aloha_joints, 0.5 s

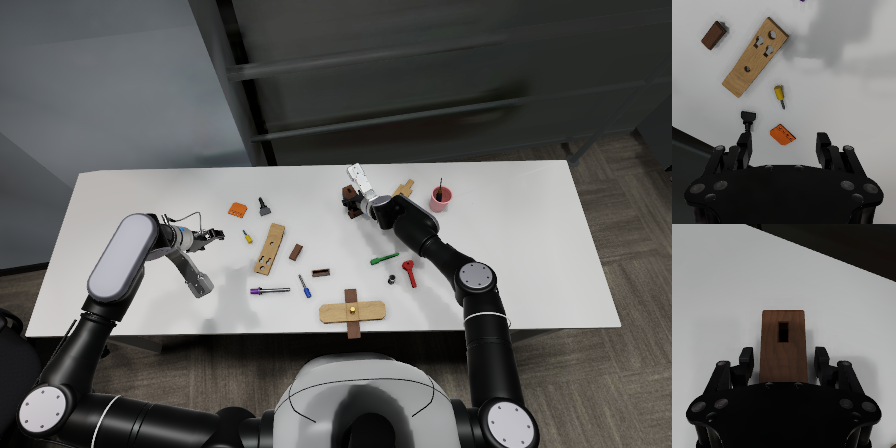R joints 75 9 -100 -41 95 23 -8, 688 -34 46, 64 30 -71, 43 -90 0, 51. L joints -131 72 127 -96 9 -45 -62, 461 366 244, 33 -15 -93, -33 91 -27, 53. Camera 59 29 1159, 43 0 -90, -5 -100 -2
[-2.289, 1.262, 2.219, -1.683, 0.156, -0.778, -1.074, 0.80, 1.305, 0.164, -1.746, -0.720, 1.656, 0.408, -0.141, 0.76]

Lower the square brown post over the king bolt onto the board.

[-2.289, 1.262, 2.219, -1.683, 0.156, -0.778, -1.074, 0.81, 1.288, 0.120, -1.756, -0.636, 1.644, 0.396, -0.098, 0.16]
